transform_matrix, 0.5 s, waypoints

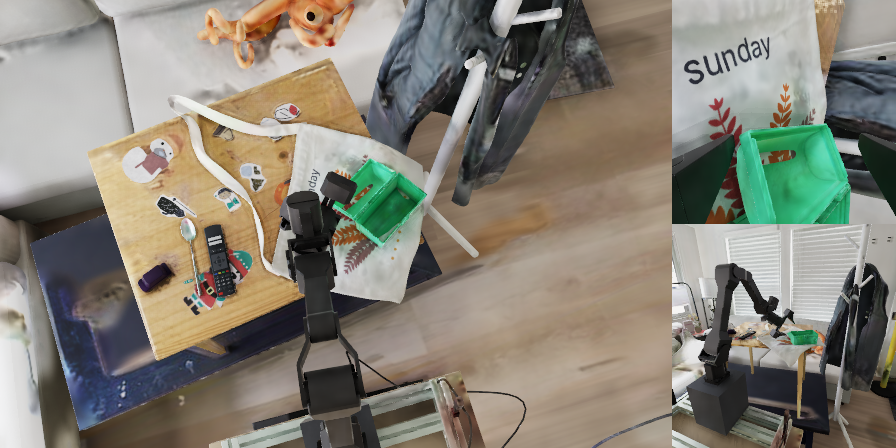R 483 -115 64, 68 -45 -58, 37 -47 80, 83. Camera 113 -19 1105, 29 -7 -96, -26 -96 0
matrix: 0.629 0.371 0.683 0.483 0.762 -0.469 -0.447 -0.115 0.154 0.801 -0.578 0.064; gripper: 0.083

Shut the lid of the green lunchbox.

matrix: 0.629 0.375 0.681 0.489 0.763 -0.464 -0.450 -0.118 0.148 0.803 -0.578 0.058; gripper: 0.082
